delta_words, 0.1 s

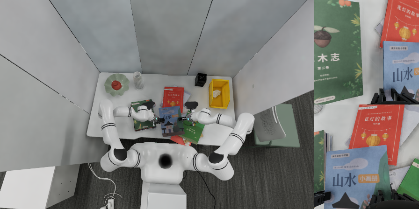R 191 1218 268, -27 95 13, 96 26 11, 22. L 35 1215 246, 35 93 1, 93 -35 11, 15. Camera 1310, 0 95 30, 100 0 0

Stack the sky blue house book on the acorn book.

R left 80 up 7 away 12 ccw 2 tipleft 2 close 3 L left 43 up 7 away 18 ccw 1 tipright 4 close 2
